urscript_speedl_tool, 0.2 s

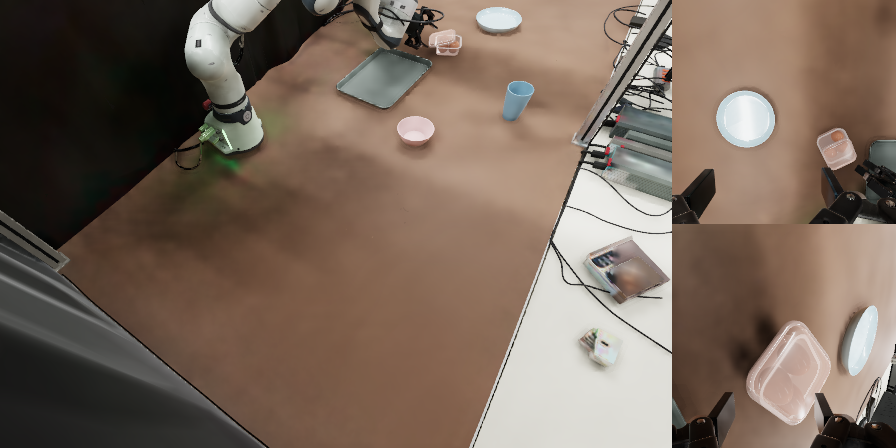R 311 781 1415, 70 64 31, 48 -74 47, 68. L 624 397 1508, -4 100 1, -60 -2 -80, 88. Camera 863, -6 82 57, 100 8 0

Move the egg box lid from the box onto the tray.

speedl(in_tool([0.000, 0.000, 0.000, 0.00, 0.00, 0.00]), a=5) # right
rq_move(59) # right
speedl(in_tool([0.000, 0.000, 0.000, 0.00, 0.00, 0.00]), a=5) # left
rq_move(0) # left
